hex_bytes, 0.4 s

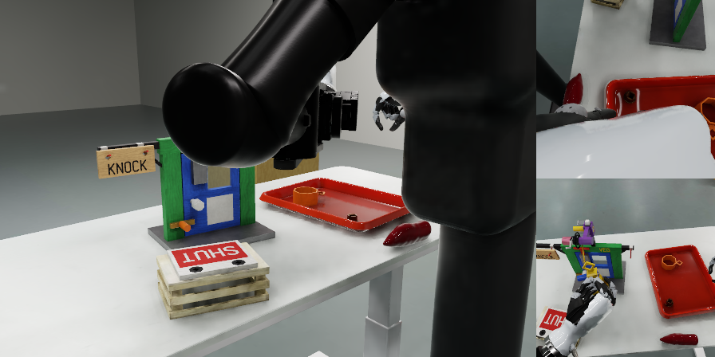R 269 176 1114, -49 76 -42, -65 0 76, 21, tips -29 107 192, -37 160 215, -42 112 160, -63 117 152, -84 123 145. L 33 90 873, -64 27 72, 71 -15 69, 37, tips 22 115 189, 23 188 198, 32 129 148, 54 134 141, 75 138 136. Camera 391, 0 25 97, 100 0 0

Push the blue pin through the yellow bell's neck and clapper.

800800800800800800B7C8008008008008008008008008008008008008008008008008007FD7FD802808FFF800800800800800800800800800800800800800800800
